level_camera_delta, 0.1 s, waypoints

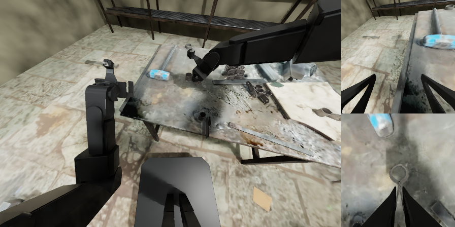R 124 354 413, -29 92 28, 66 -2 75, 14. L -245 332 348, -9 56 83, 99 15 1, 99. Base. Camera 420, -1 87 49, 100 1 0

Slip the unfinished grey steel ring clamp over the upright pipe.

R500501484499485499486 L500500500501499501499 B499500500
